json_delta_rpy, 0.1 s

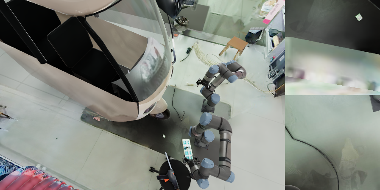R 244 -132 615, 2 6 -100, -97 26 0, 85. L 200 567 519, 29 -61 -73, 90 43 0, 68. Camera 517 887 1934, 19 -46 -87, -93 -37 0

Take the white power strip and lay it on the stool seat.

{"right": {"position": {"x": 0.1, "y": 0.3, "z": -0.3}}, "left": {"position": {"x": -3.3, "y": 26.7, "z": 0.0}, "rotation": {"roll": 0.0, "pitch": 0.0, "yaw": 1.8}, "grip": 0.32}}
